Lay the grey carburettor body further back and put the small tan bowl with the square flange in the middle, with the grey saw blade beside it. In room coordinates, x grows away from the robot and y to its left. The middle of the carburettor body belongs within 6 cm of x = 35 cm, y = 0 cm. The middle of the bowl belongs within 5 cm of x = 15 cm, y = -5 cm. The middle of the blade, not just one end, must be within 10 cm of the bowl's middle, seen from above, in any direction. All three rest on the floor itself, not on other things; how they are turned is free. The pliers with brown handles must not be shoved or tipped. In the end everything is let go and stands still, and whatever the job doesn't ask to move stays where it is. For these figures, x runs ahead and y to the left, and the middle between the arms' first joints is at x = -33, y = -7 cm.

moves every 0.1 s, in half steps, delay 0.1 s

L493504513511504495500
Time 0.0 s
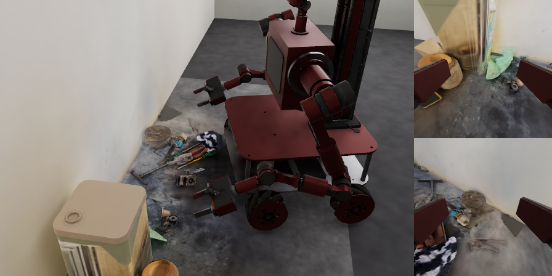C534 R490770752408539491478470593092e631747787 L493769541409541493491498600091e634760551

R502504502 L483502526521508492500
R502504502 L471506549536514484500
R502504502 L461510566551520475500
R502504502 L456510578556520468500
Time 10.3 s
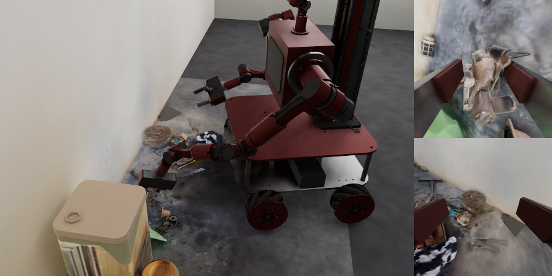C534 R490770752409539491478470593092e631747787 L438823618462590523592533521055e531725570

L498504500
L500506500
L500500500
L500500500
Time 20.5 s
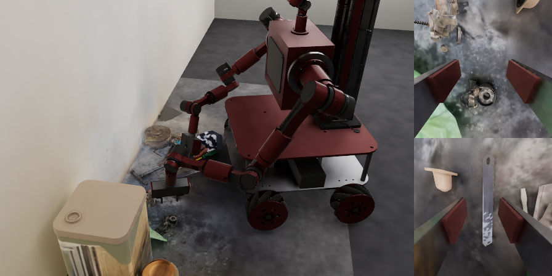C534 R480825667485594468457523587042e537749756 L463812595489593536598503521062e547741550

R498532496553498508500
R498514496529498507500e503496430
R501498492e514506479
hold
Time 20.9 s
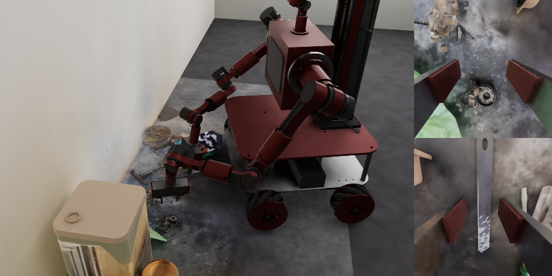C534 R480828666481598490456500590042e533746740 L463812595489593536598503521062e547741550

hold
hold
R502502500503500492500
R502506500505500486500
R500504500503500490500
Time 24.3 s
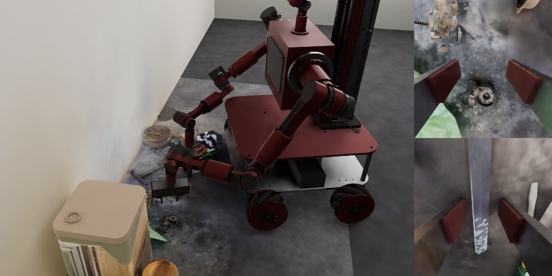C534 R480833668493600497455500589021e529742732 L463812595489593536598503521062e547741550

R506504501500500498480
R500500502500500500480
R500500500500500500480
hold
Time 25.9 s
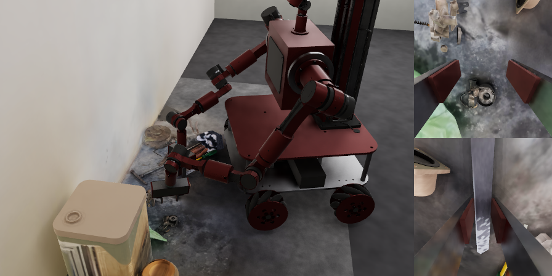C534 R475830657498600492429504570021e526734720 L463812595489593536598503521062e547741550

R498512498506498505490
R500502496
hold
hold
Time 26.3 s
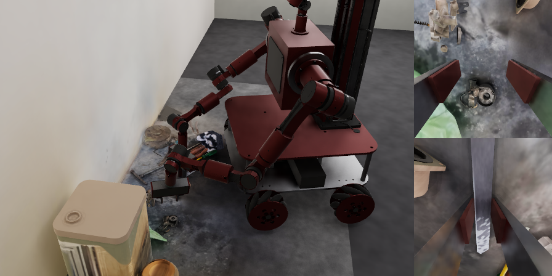C534 R474832658496600495428501570021e527733717 L463812595489593536598503521062e547741550

hold
R500500500500500500516
R500500500500500500516
R500500500500500500506
hold
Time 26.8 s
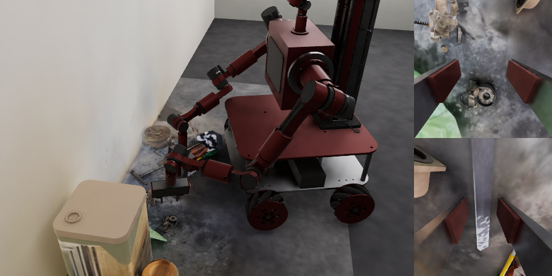C534 R474832658496600495428501570037e526733718 L463812595489593536598503521062e547741550

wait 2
R500482502
R502464502
R497446510
R494432521
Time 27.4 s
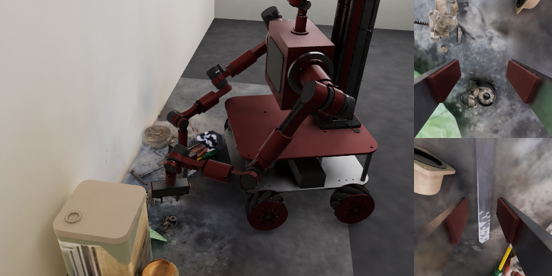C534 R474824658496600494428501569037e525734722 L463812595489593536598503521062e547741550

R488428539e493512552
R483428550e495512552
R483442548
R484454541
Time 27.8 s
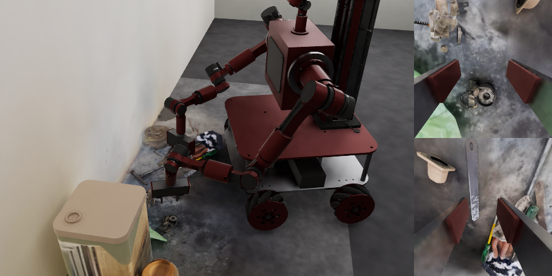C534 R471810667496600495428501570037e523735732 L463812595489593536598503521062e547741550

R489468529
R492478521
R497490512
R500498502e506506499
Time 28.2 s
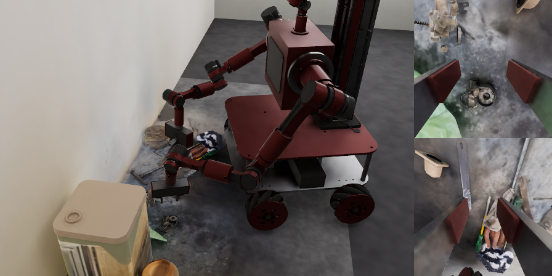C534 R469805672496600495428501570037e521735736 L463812595489593536598503521062e547741550

hold
hold
hold
hold
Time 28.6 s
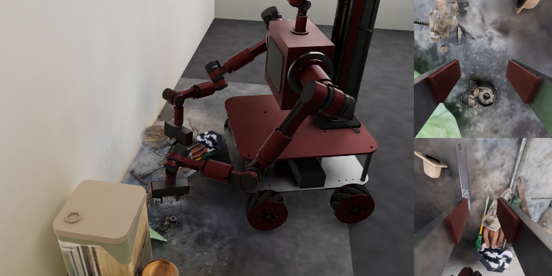C534 R469804672495600495428500570037e521736736 L463812595489593536598503521062e547741550

hold
hold
hold
hold
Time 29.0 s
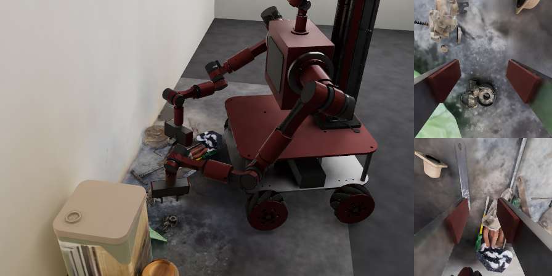C534 R469804672496600495428500570037e521736736 L463812595489593536598503521062e547741550

hold
hold
hold
hold
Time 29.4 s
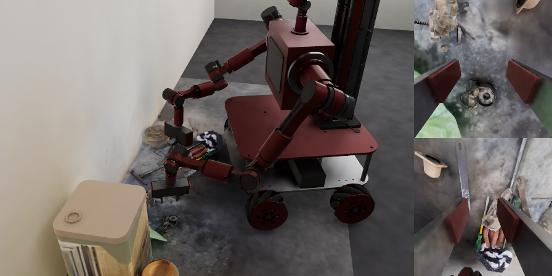C534 R469804672496600495428500570037e521736736 L463812595489593536598503521062e547741550

hold
hold
hold
hold
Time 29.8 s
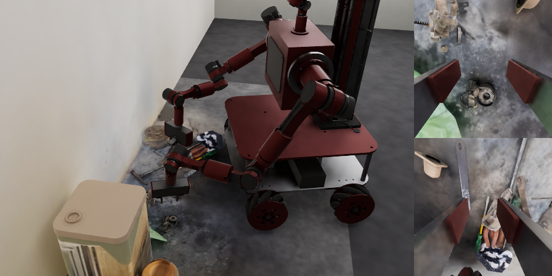C534 R469804672496600495428500570037e521736736 L463812595489593536598503521062e547741550

done
